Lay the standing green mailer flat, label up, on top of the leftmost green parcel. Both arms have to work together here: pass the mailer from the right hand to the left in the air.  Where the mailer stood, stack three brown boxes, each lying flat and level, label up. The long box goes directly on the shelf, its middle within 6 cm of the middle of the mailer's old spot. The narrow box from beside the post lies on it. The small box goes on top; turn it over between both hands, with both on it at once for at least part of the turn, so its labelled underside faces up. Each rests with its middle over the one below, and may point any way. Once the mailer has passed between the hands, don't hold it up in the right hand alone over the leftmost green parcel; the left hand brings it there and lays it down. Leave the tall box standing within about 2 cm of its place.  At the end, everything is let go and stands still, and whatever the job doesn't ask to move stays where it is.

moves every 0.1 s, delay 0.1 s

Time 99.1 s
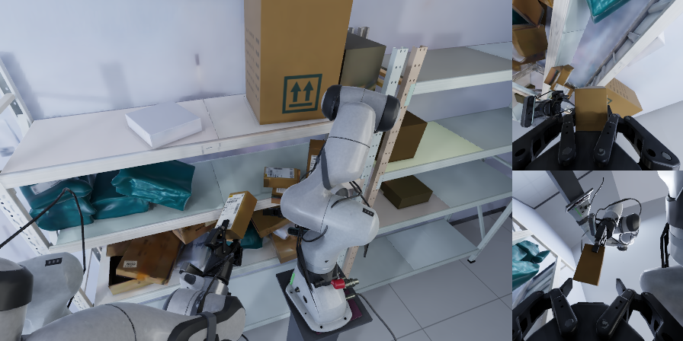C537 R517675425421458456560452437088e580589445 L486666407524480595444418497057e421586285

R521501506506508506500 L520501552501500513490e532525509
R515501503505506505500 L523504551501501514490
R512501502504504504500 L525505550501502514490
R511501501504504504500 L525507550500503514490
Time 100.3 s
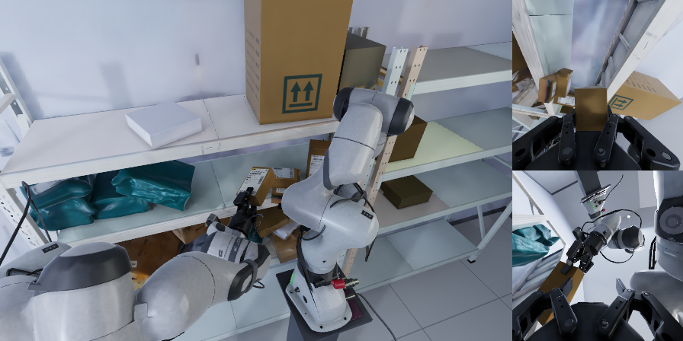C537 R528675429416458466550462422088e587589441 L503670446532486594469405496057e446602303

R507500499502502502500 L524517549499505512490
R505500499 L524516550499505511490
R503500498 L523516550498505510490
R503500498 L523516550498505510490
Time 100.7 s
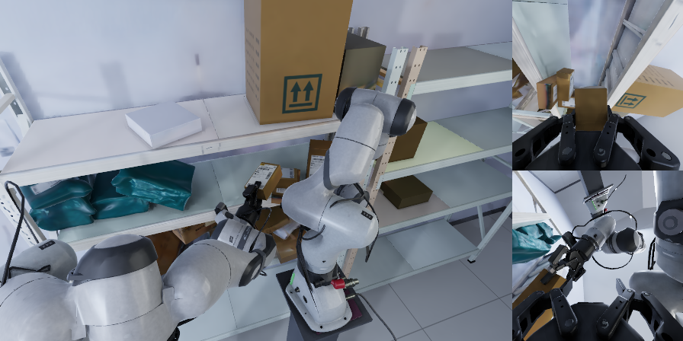C537 R530675430415458467549463421088e588589440 L510674459537488592479402496057e452609313

R503500498 L523515550498505509490e516529540
R502500498 L523514550498505509490e514530541
R502501499 L523514551499506509490
L523515551499506509490
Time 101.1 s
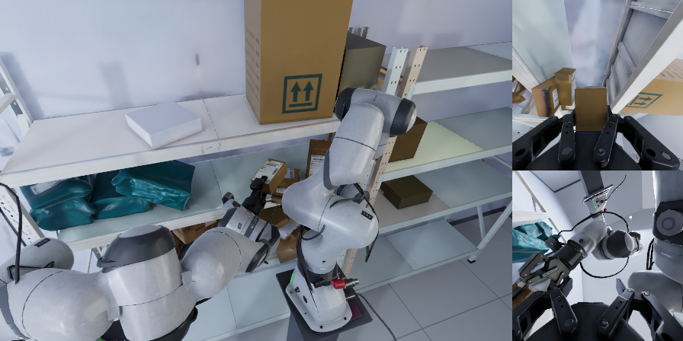C537 R530675429416458467549465420088e588589440 L516678471542492590486401497057e456615324

L522515551499506508490
L521514549498506508490
L519511546498505507490
L515506535498504505490
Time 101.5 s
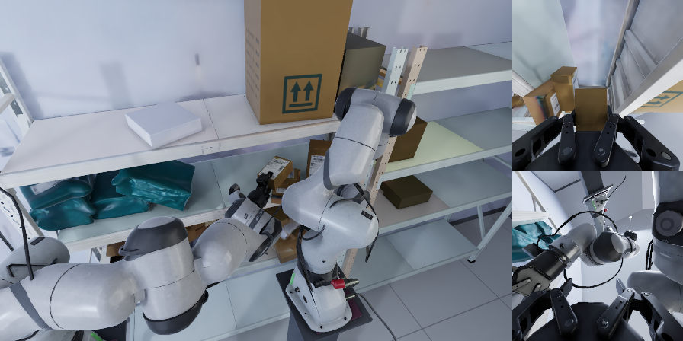C537 R530675429416458466549465420088e588589441 L522683483547494588493400497057e458622335

L512503528498503504490
L510501522498503504490
L508500519498502504490
L506499518498502503490
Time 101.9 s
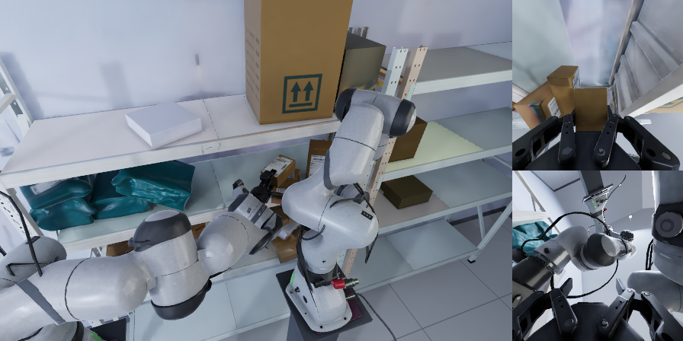C537 R530675429416457467549465420088e589590441 L526686490550496586496400498057e459626343

L504498517498501503490
L503497517498501503490
L502497517498501503490
L502496517499501503490
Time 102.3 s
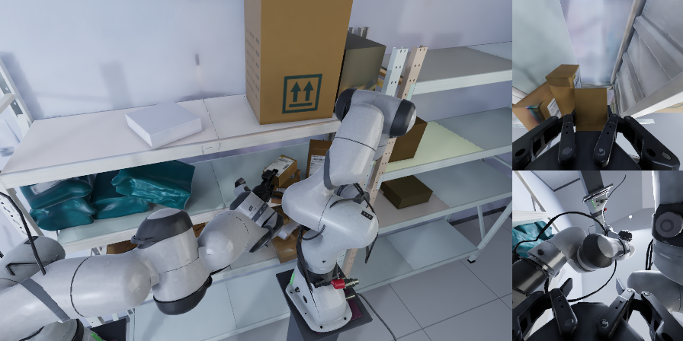C537 R530675429416457467549465420088e589590441 L528687493552497586497400498057e458628346

L502496518499501503490
L502497518498501503490
L502497517498501503490
L502496517498501503490
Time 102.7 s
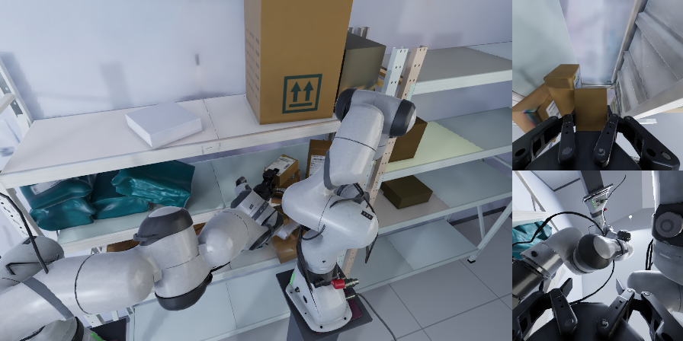C537 R530675429416457467549465420088e589590441 L529688495553498585498400498057e458629349

L501494515
L500493512
L499493510
L498493509
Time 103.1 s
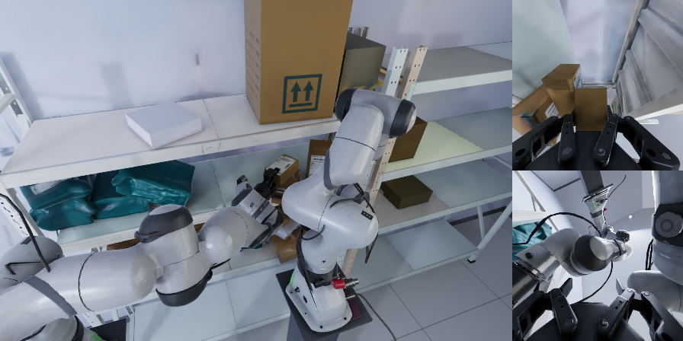C537 R530675429416457467549465420088e589590441 L530689497554498584499400499057e458630352

L498492508
L497492509
L497491508
L497491507
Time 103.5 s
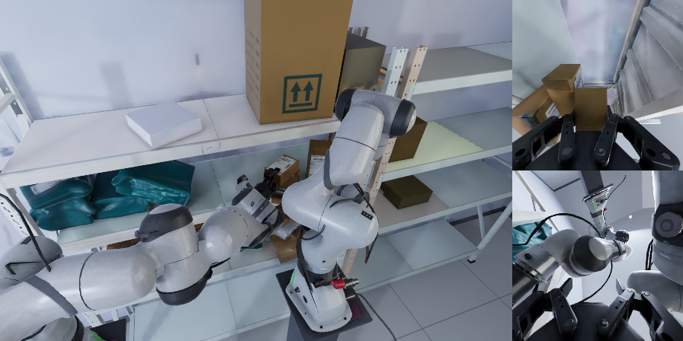C537 R530675429416457467549465420088e589590441 L530689498554500584500400500057e457631352

L498492503
L499495500
L500498498
L500499497
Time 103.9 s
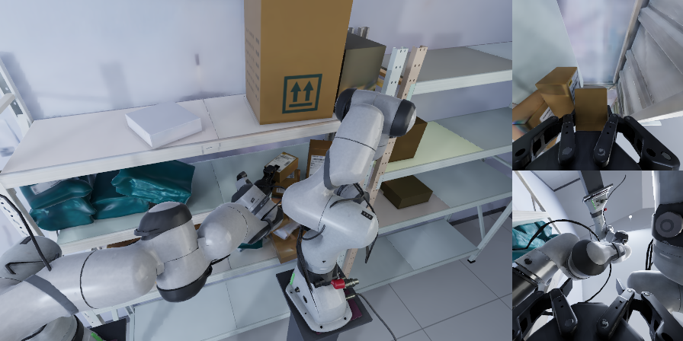C537 R530675429416457467549465420088e589590441 L529687500554500584501400500057e457630354

L500500497
L500500497
L500500497
L499501498
L499501498
L498501499
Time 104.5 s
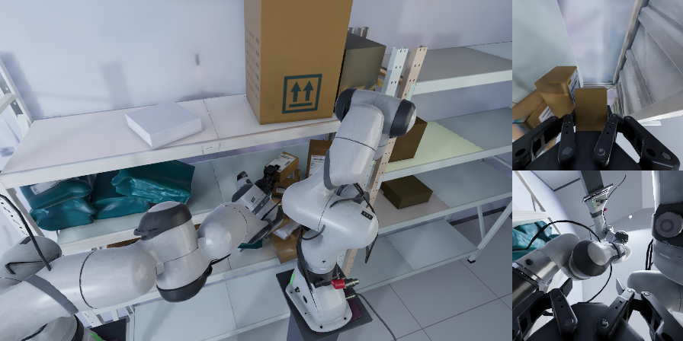C537 R531675429416457467549465420088e589590441 L530687499554500584500400500057e457630353

L498501499
L498500499
hold
hold
hold
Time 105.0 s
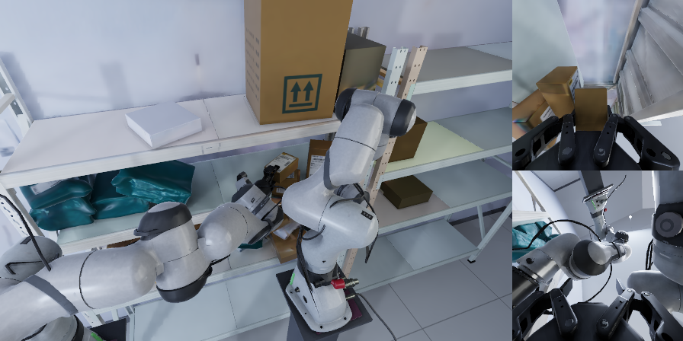C537 R531675429416458467549465420088e589590441 L529687499553500585501400500057e457630353

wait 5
L500505501
L499510502
L499513502501499500490
L499515504
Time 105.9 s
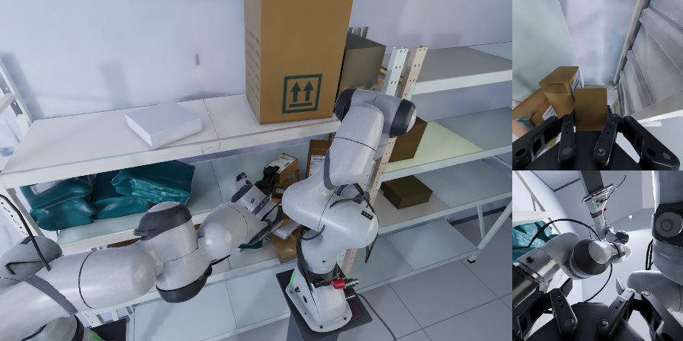C537 R530675429416457467549465420088e589590441 L529688499553501585501400501057e457630353

L499511505
L499508506
L499505507503499500517
L500504507503499500517
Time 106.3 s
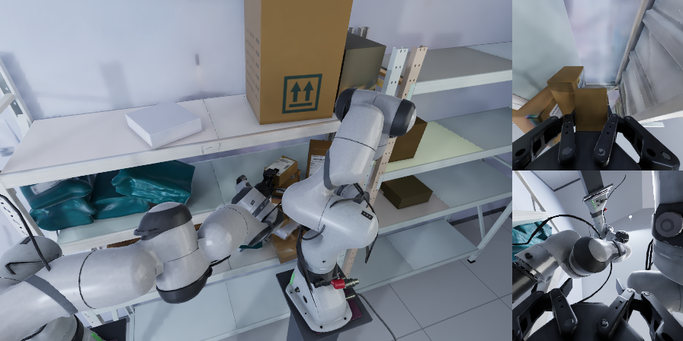C537 R530675429416457467549465420088e589590441 L529691498553502585500400502057e457630353

L500503507503499500517
L501504506502500500511
L502504505
L503504503
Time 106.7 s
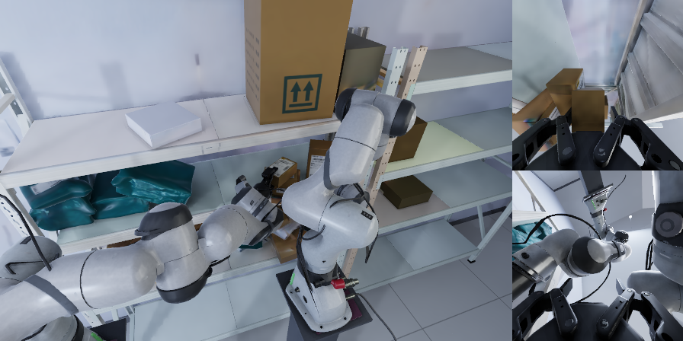C537 R530675429416457467549465420088e589590441 L528691499552500586500400500074e457631353

L503502502
L503500500
L502499500
L500498500
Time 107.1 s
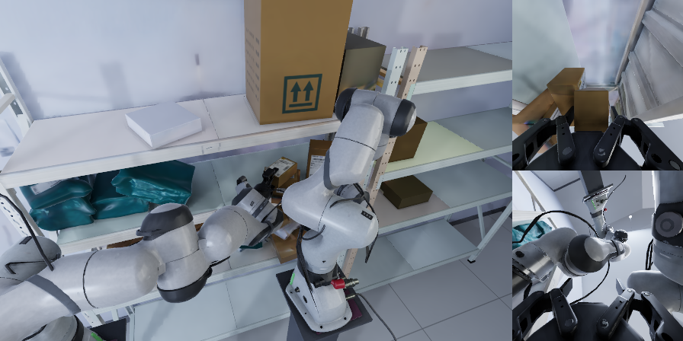C537 R530675429416457467549465420088e589590441 L529692500552500585500400500074e457632355

L499498500
L498499500
L491500488
L485501476
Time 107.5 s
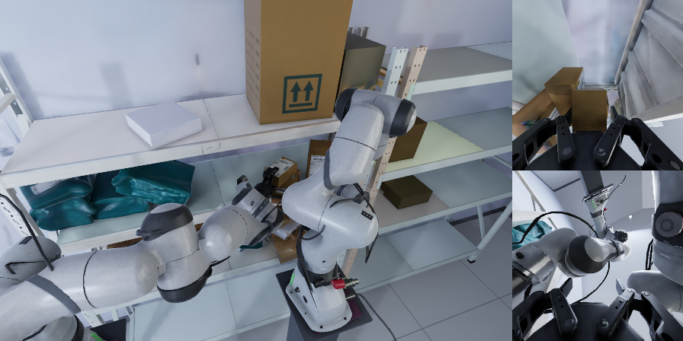C537 R530675429416457467549465420088e589590441 L529691500552500585500400499074e457632354

L480501466
L478498460
L481496466
L482494471
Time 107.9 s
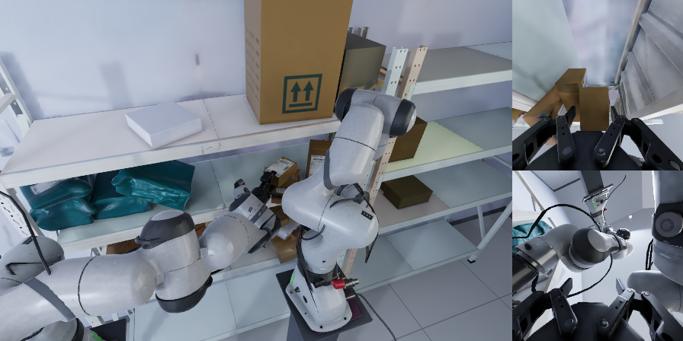C537 R530675429416457467549465420088e589590441 L526693494552500585502400499074e458632348

L483493477
L484493481498500498514
L486493482498500498514
L488493482498500498512
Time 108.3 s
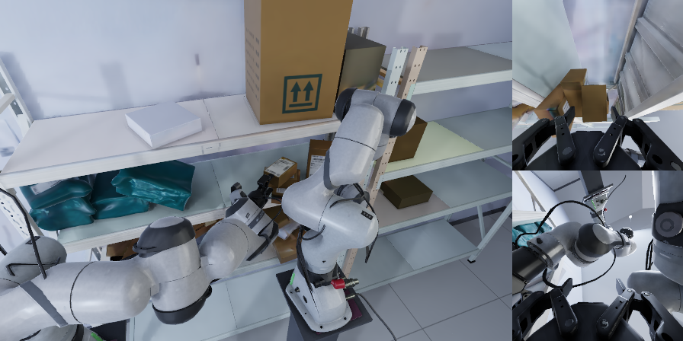C537 R530675429416457467549465420088e589590441 L523693490552499585502400498082e459630342

L490493482498500498500
L490493482498501498500
L490493482498501498500
L490493482498501498500
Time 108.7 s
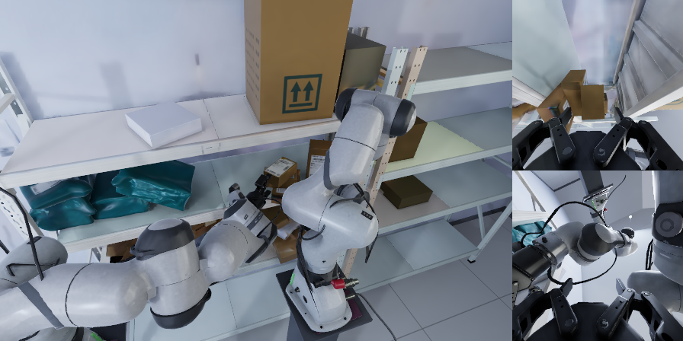C537 R530675429416457467549465420088e589590441 L521691487552499586502400498089e459629339

L490494482498501498500
L491494482497501498500
L491494481497501498500
L492495484497501498500
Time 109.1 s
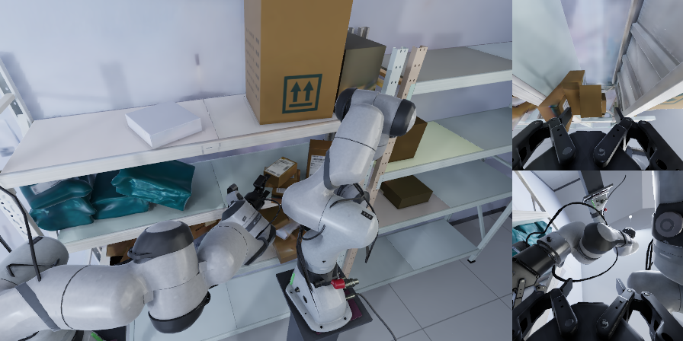C537 R530675429416457467549465420088e589590441 L519690485551499586502400497089e459628337

L493496486497501498500
L494498488497501499500
L495499489498502499500
L495499490498502499500
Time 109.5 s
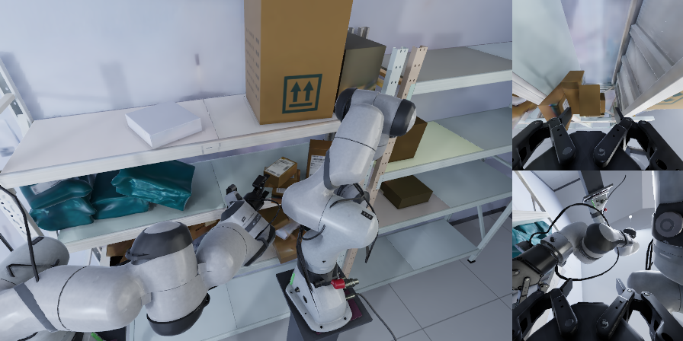C537 R530675429416457467549465420088e589590441 L519689484551499586501400498089e459626335

L496499489498502499500
L496500490
L498500492
L499500495
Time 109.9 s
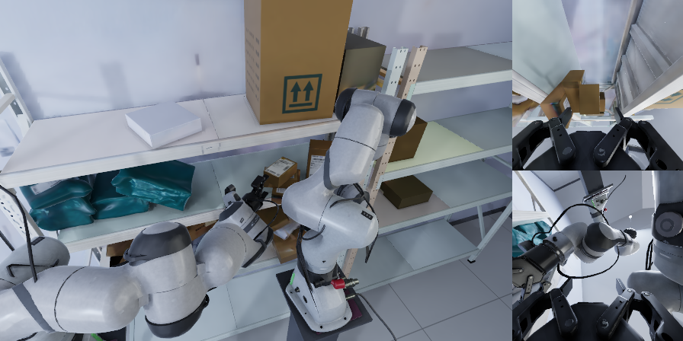C537 R530675429416457467549465420088e589590441 L518689482552499585501400499089e459625334

hold
L500502501
L500502502
L501502503
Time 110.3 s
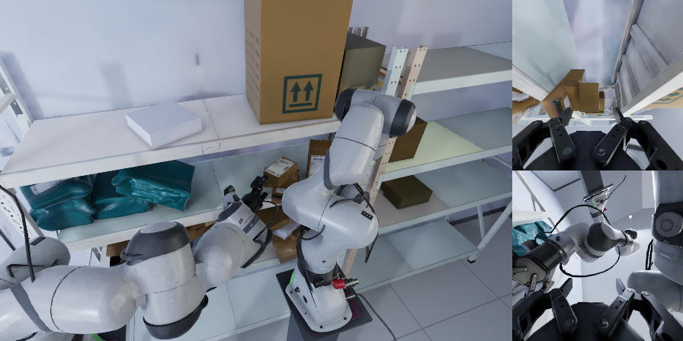C537 R530675429416457467549465420088e589590441 L517689481552500585500400500089e459624333

L501502503
L501501503
L500501504
L501501504
L501501503
L502501502
L503501501
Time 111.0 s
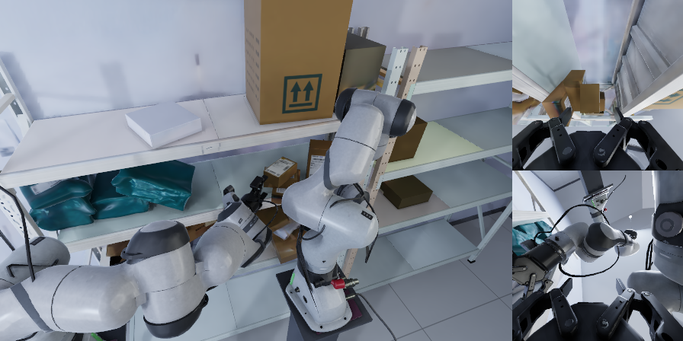C537 R530675429416457467549465420088e589590441 L517689482552500585500400500089e459624333

L502501500
hold
hold
hold
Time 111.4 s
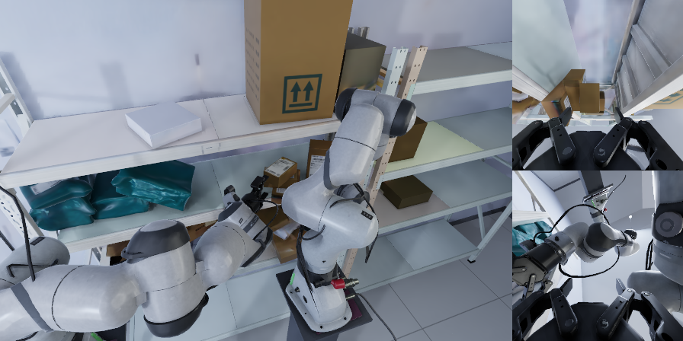C537 R530675429416457467549465420088e589590441 L518689482552500585500400500089e459624334

hold
hold
hold
hold
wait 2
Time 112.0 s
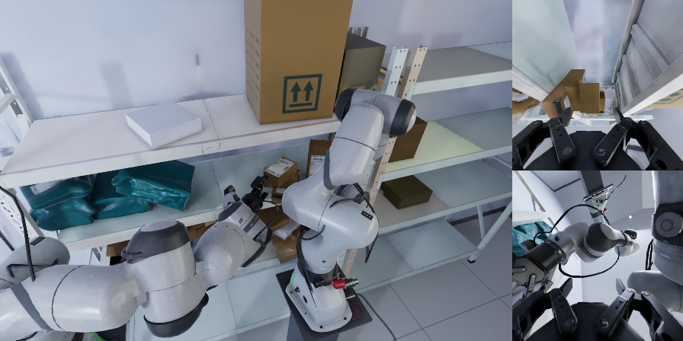C537 R530675429416458467549465420088e589590441 L518689482552500585500400499089e459624334

hold
hold
hold
hold
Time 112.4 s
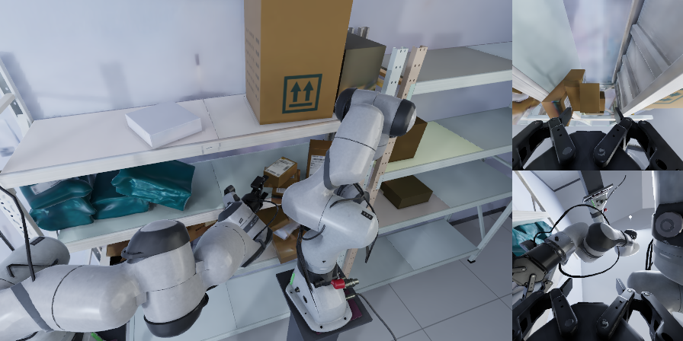C537 R530675429416458467549465420088e589590441 L518689482552500585500400499089e459624334

hold
hold
hold
hold
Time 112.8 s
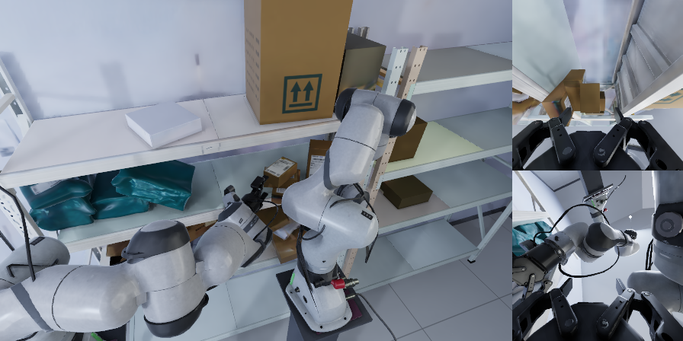C537 R530675429416458467549465420088e589590441 L517689482552500585500400499089e459624334

done
